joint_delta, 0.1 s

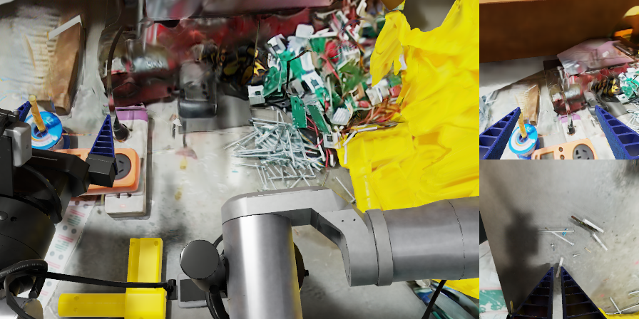R joints -73 -31 80 -111 -63 87 -88, 252 -35 38, 0 0 -100, 100 9 0, 12. L joints 11 11 1 -133 16 40 94, 445 227 192, 96 -13 -26, -14 -99 -2, 103. Camera 148 -2 835, 35 1 -94, 3 -100 0

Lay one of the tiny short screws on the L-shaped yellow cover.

R485537513518500498459499
